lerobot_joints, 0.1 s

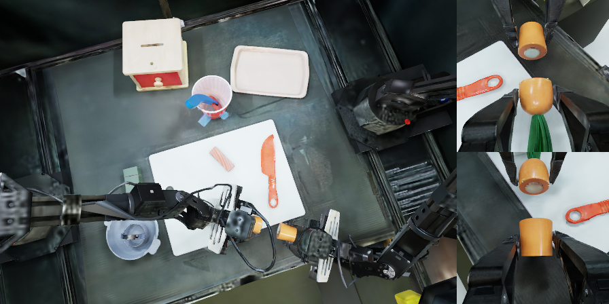R joints 55 19 25 -56 59 124, -226 -129 59, 38 60 -70, 85 -53 0, 36. L joints -13 25 20 61 -19 -48, -182 -58 60, -44 -68 -58, -84 54 1, 39. Camera -120 -8 723, 19 -6 -98, -29 -96 0
{"right_j1.pos": 54.9, "right_j2.pos": 19.2, "right_j3.pos": 24.7, "right_j4.pos": -56.2, "right_j5.pos": 59.3, "right_j6.pos": 123.8, "right_grip.pos": 54, "left_j1.pos": -12.6, "left_j2.pos": 24.7, "left_j3.pos": 20.3, "left_j4.pos": 60.5, "left_j5.pos": -19.0, "left_j6.pos": -48.1, "left_grip.pos": 58}

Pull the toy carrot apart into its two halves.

{"right_j1.pos": 52.4, "right_j2.pos": 15.8, "right_j3.pos": 29.2, "right_j4.pos": -56.4, "right_j5.pos": 56.6, "right_j6.pos": 120.9, "right_grip.pos": 0, "left_j1.pos": -9.2, "left_j2.pos": 20.7, "left_j3.pos": 22.3, "left_j4.pos": 70.5, "left_j5.pos": -20.0, "left_j6.pos": -56.6, "left_grip.pos": 0}
